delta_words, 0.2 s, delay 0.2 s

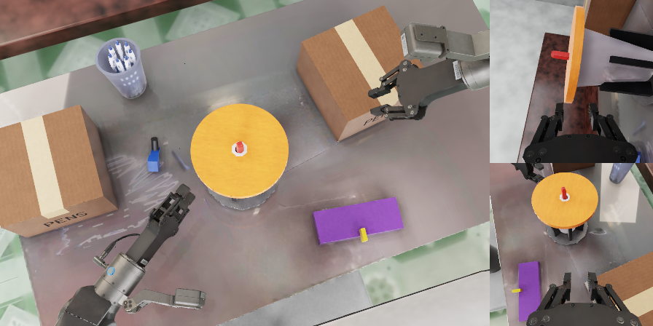R 206 770 324, -71 70 -4, -5 0 100, 22. L -102 897 205, 58 0 81, 12 99 -8, 33. Camera 1045, 0 96 28, 100 0 0

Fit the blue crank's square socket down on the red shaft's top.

R right 0 open 1 L left 11 down 14 away 7 tipnear 10 ccw 12 tipright 8 open 1
